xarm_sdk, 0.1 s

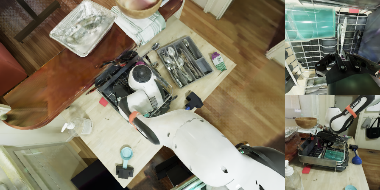R 689 133 107, 19 4 -98, 94 27 20, 22. Camera 442 217 915, 23 -13 -97, -49 -87 0
arm.set_servo_cartesian([688.7, 133.1, 106.8, 168.5, 0.7, 106.0])
arm.set_gripper_position(226)

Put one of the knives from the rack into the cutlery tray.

arm.set_servo_cartesian([692.0, 137.3, 103.6, 167.2, 0.0, 106.4])
